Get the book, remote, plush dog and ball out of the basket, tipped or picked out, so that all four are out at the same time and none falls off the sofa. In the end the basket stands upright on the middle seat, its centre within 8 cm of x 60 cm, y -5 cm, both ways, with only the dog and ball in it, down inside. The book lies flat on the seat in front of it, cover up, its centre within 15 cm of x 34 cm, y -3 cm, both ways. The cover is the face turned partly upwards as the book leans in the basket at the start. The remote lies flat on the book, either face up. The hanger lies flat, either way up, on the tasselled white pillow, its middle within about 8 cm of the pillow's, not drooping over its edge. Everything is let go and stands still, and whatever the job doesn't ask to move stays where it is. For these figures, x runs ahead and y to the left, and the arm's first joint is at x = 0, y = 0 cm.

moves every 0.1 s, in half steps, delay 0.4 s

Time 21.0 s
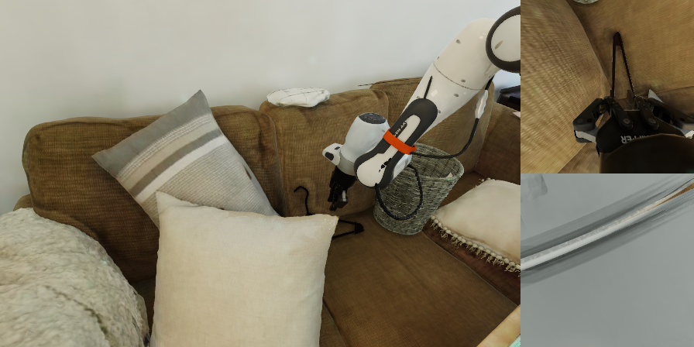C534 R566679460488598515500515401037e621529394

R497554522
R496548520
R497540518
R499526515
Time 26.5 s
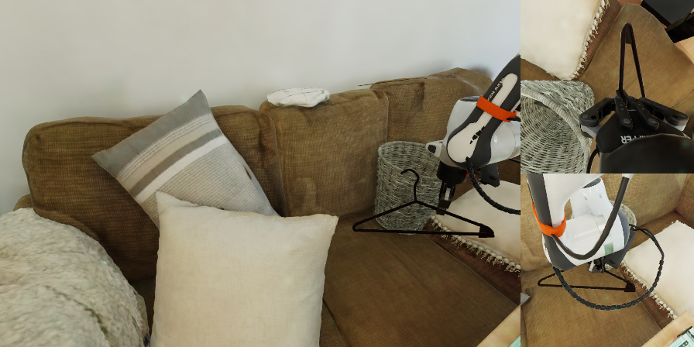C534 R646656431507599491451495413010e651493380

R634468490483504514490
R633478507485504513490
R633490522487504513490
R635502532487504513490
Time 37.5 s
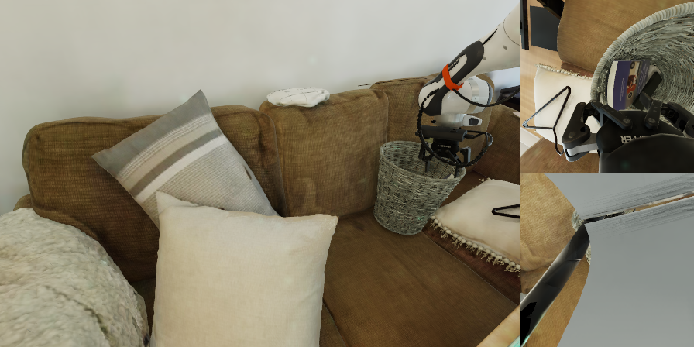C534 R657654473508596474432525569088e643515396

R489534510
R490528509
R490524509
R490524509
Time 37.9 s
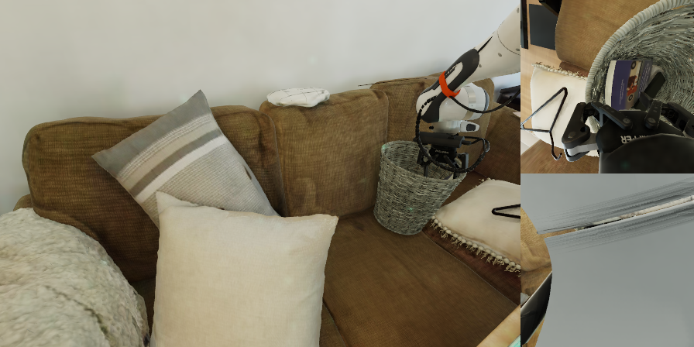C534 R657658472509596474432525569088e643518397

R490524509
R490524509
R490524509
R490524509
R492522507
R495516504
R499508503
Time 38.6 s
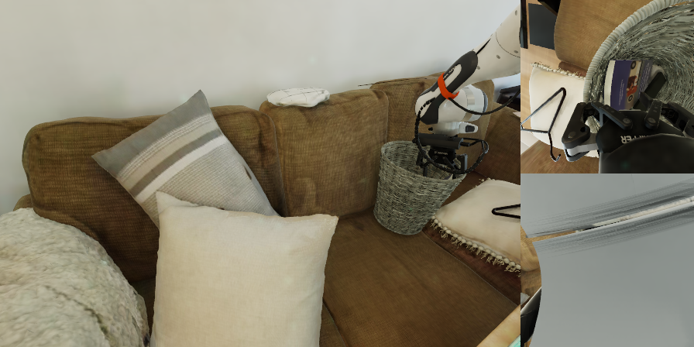C534 R657659473509596474432525569088e642519398

hold
hold
hold
hold
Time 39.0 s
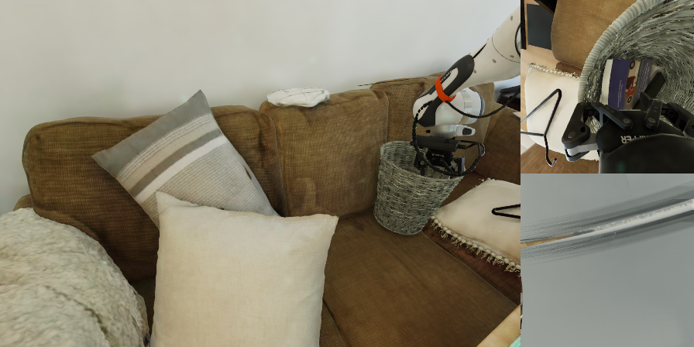C534 R656662473508596474432525569088e642521399

R494500506
R487504511501500504500
R481502519510502511500
R476502525519504519500
R475498527530504528500
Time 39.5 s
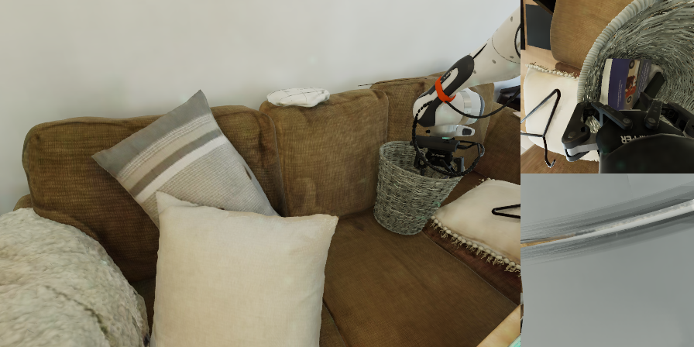C534 R656662474507596474433524570088e643522399

R473492526538504534500
R470484518542504537500
R473474509542504537500
R485470492538502532472
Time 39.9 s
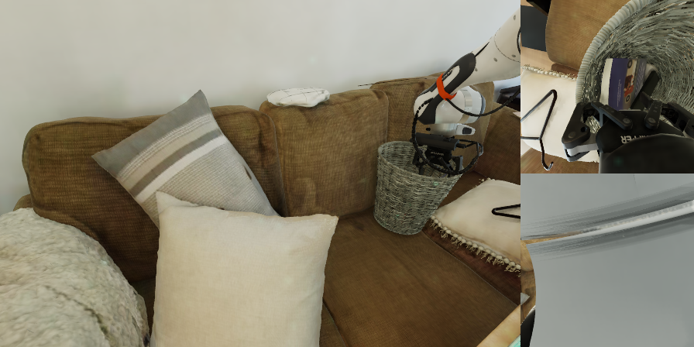C534 R654661477500598479433516573088e646521399

R494466481531500525472
R500468473525498517474
R504470467516496511465
R505474465512496504474
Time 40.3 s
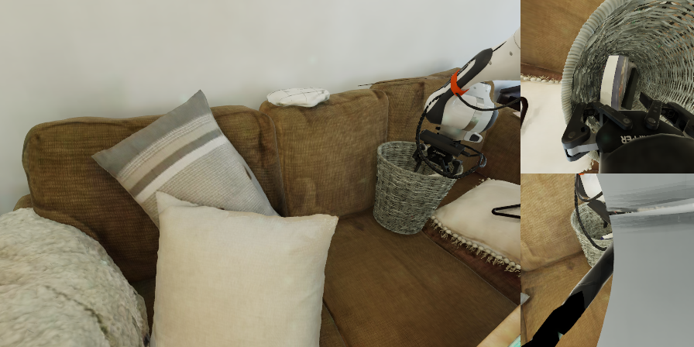C534 R651662483481598500437488577085e655517398

R508480466507496502483
R506486467504496499493
R503490470503496497500
R501490472503496497460
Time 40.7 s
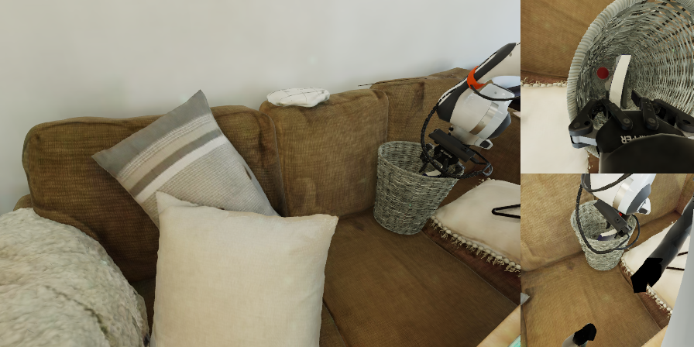C534 R652659482472595510440474576047e663513396

R500490475501494497460
R501490472501494497460
R502492474501496497467
R502492474501496497475
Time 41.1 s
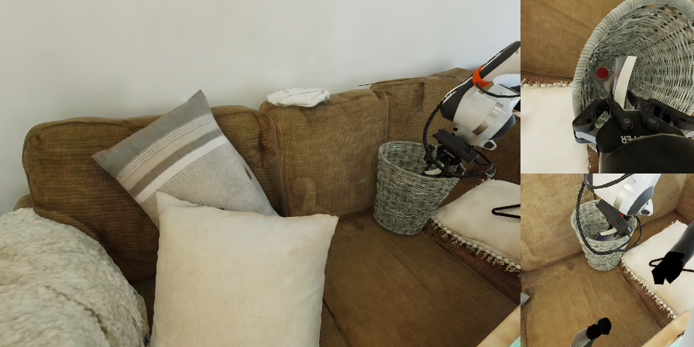C534 R652658482471595512440473575040e665512395

R503494472501494496476
R503494472501494496477
R504494473501494496490
R504494473501494496490
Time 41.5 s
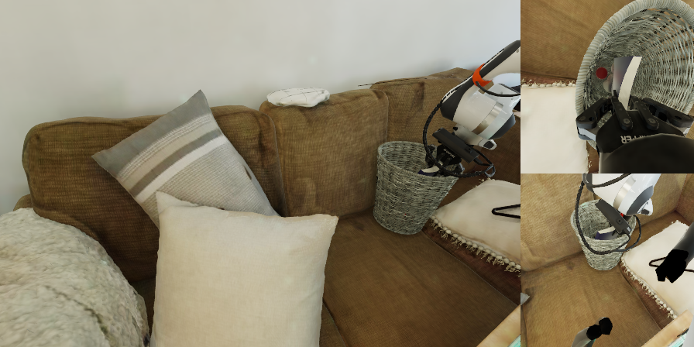C534 R652658482471595512440472575023e665511395

R504494473501494496490
R504494473501494496490
R504494473501494496490
R504494473
R503496478
R501496485
R501498489
R499498492
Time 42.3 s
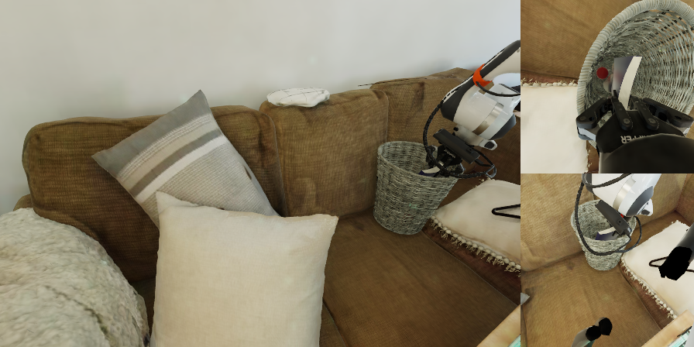C534 R652657480472595512439472574023e665511395

R498498494
R498498494
R498498494
R499498496
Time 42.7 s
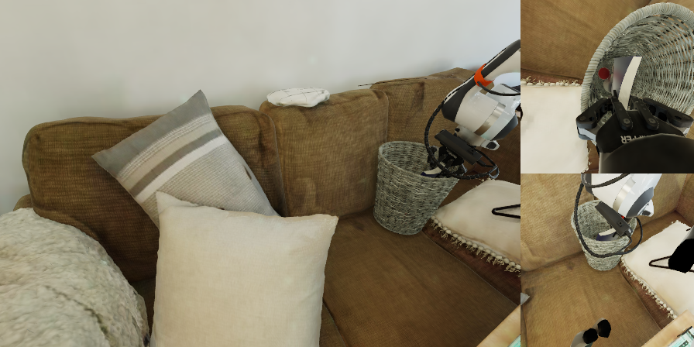C534 R653657479472595512438472573023e665509394

R499498496
R499498496
R499498496
R499498496
R499498496
R499480496
R501460496
R508432493
R516410492
R521388493
R523376494
R518362496501502497490
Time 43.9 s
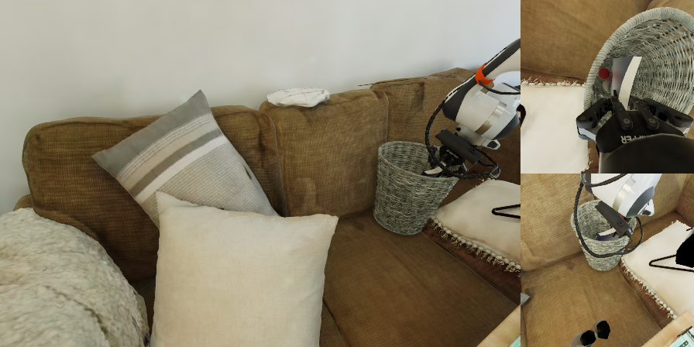C534 R653655478472595512438473573023e664507392

R514352498503502495490
R506340500504502492490
R500330500505502490490
R498326501505504490490
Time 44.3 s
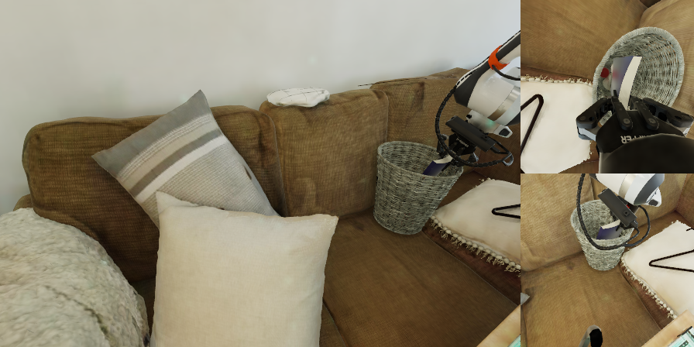C534 R656640477471595512438472573023e664498385

R497324499505504490490
R495326491505500490490
R492330484508498491490
R475348456507486496490
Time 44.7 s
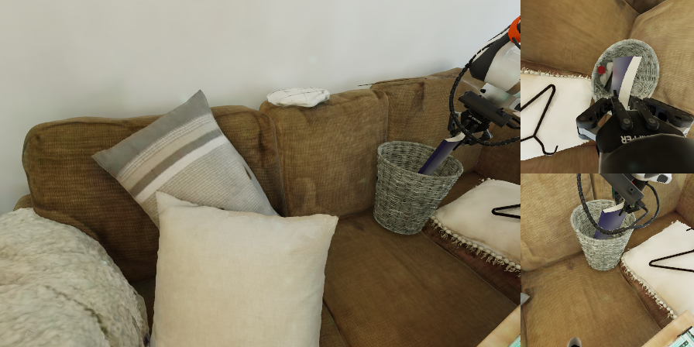C534 R657619477474595515436472572023e661487373

R461366431508478498490
R442406401507464502490
R432438383506454504490
R423468374507450508490
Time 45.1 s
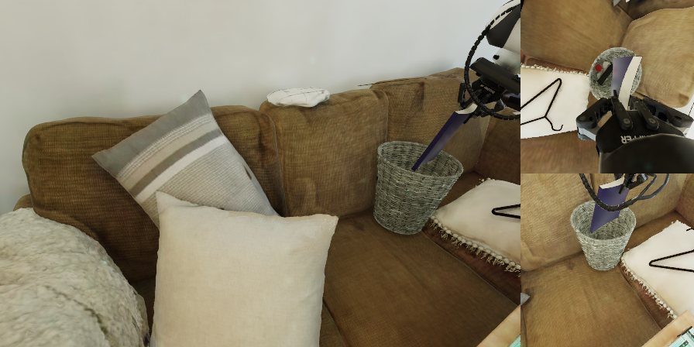C534 R655595474476596517433471568023e659478358

R418484373506448511490
R417494376506446513490
R416498378506446513490
R418508384509446514490
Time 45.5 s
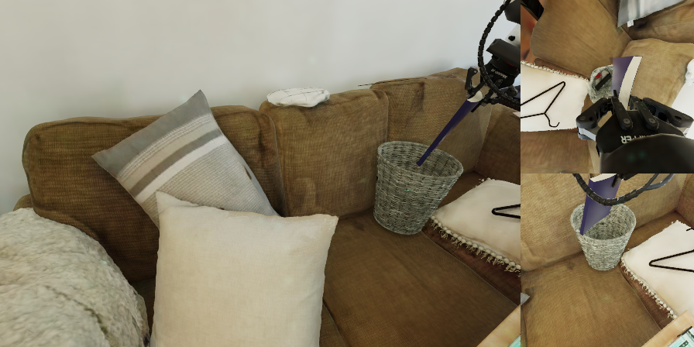C534 R646586458470595513421468553023e657473342

R419516388509446514490
R423534395509448514490
R428548402509448514490
R435566416509452514490
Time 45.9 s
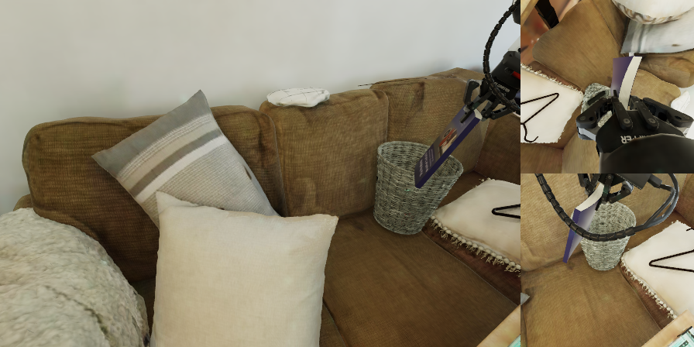C534 R634589437461592503412462529023e656471331

R439580429508454512490
R449598447509458510490
R454614462508460510490
R460628475507464508490
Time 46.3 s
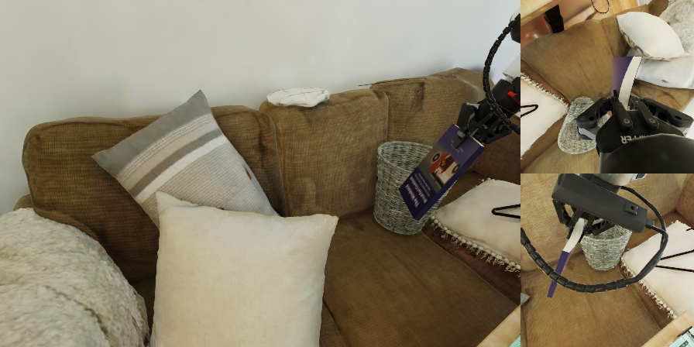C534 R622599417454589492411455504023e656470327

R463638483504466507490
R465646488504466505490
R461650490504466505490
R456650495504466505490
